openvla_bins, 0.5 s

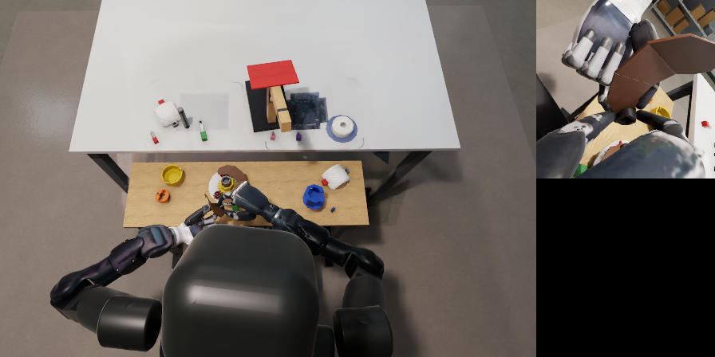R -138 85 1058, -86 23 45, -40 -85 -33, 19, tips -1 92 167, 6 135 172, -6 102 117, -26 105 118, -44 107 116. L -143 83 1057, 75 -64 13, 19 40 90, 23, tips -6 83 180, -5 130 184, 9 98 122, 27 101 123, 45 104 119. Camera 1085, 0 -37 -93

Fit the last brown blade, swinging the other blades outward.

129 129 130 128 127 127 83 128 127 128 128 130 129 128 128 128 128 128 128 128 128 128 128 128 128 129 128 128 0 128 130 128 128 128 128 128 128 128 128 128 128 128 128 128
